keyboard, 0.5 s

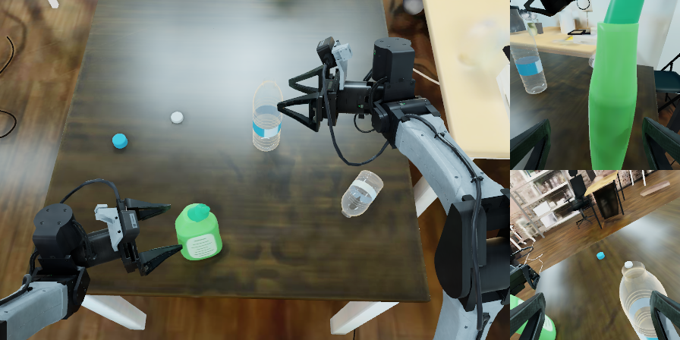R 69 637 480, -96 20 21, 27 38 88, 89. L -152 742 260, 93 13 35, 35 -1 -94, 79. Camera 883, 1 89 45, 100 -1 0

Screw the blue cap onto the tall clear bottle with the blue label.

R> d31 f93 w29 i13 q2 j4 L> a42 r16 w38 k11 q7 j3
